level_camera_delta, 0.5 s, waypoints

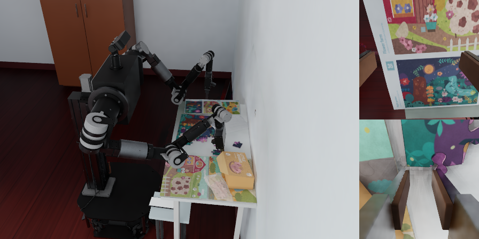R 247 1234 1469, 17 98 -3, 19 0 98, 19. L 192 1165 2018, -2 100 -1, -13 -1 -99, 74. Camera 1255, 0 56 83, 100 0 0

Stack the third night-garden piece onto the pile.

R500484499500500500501
